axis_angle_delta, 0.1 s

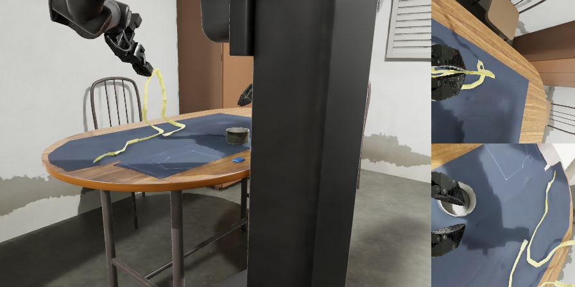R 310 -307 142, 31 55 -78, 87 -49 0, 32. L 576 -54 248, 42 -66 -62, -85 -53 -1, 3. Camera -678 561 329, 77 -58 -25, -60 -80 0

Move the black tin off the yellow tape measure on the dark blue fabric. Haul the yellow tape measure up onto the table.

right position: 0.0 0.0 0.0; gripper: 3.4
left position: -1.5 3.3 -5.8; rotation: -0.01 0.14 0.99 3.5; gripper: 0.0
